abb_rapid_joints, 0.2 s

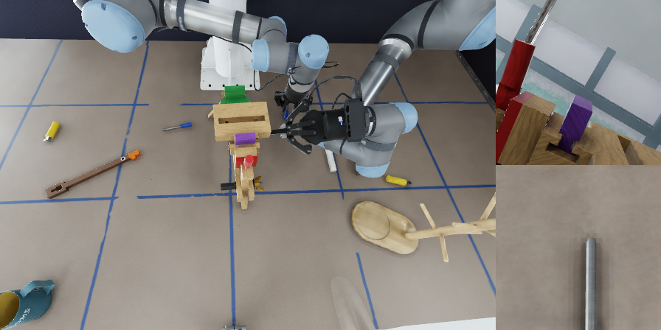R joints 16 -15 52 -83 113 272, 275 231 55, -20 4 -98, 22 98 0, 35. L joints -46 -132 -53 -225 -119 -62, 532 108 283, 5 -99 -9, -86 -9 50, 0. Camera 807 5 703, -41 7 -91, 6 100 5
T_ROB_R: MoveAbsJ [15.7,-14.9,51.6,-82.5,113.1,271.9], vmax, fine, tool0;
T_ROB_R: g_MoveTo 34.8;
T_ROB_L: MoveAbsJ [-46.2,-132.3,-52.5,-225.1,-119.4,-62.2], vmax, fine, tool0;
T_ROB_L: g_MoveTo 0.1;

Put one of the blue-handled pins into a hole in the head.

T_ROB_R: MoveAbsJ [16.0,-14.9,50.7,-81.6,113.7,272.1], vmax, fine, tool0;
T_ROB_R: g_MoveTo 35.0;
T_ROB_L: g_MoveTo 0.0;
